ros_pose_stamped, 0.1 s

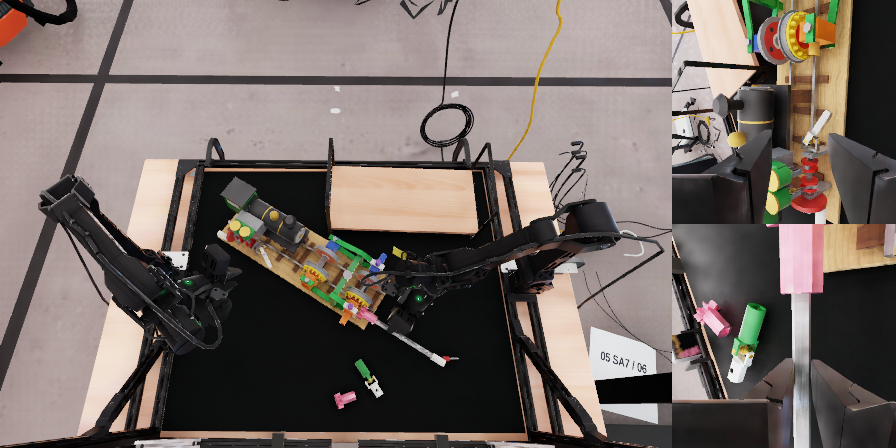R -122 -115 62, -49 51 -70, 61 -38 -70, 9. L -50 231 215, 45 -57 -69, -60 37 -71, 29. Camera -297 6 1043, 41 1 -91, 1 -100 -1
right_pose: {position: {x: -0.1217, y: -0.1154, z: 0.0616}, orientation: {x: -0.822, y: -0.420, z: 0.112, w: 0.368}}
right_gripper: {position: 0.0088}
left_pose: {position: {x: -0.0504, y: 0.2306, z: 0.2151}, orientation: {x: -0.403, y: 0.825, z: -0.388, w: 0.084}}
left_gripper: {position: 0.0286}

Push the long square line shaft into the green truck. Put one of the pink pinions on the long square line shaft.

right_pose: {position: {x: -0.1198, y: -0.1114, z: 0.0612}, orientation: {x: -0.822, y: -0.421, z: 0.108, w: 0.367}}
right_gripper: {position: 0.0000}
left_pose: {position: {x: -0.0505, y: 0.2305, z: 0.2151}, orientation: {x: -0.403, y: 0.825, z: -0.387, w: 0.083}}
left_gripper: {position: 0.0275}
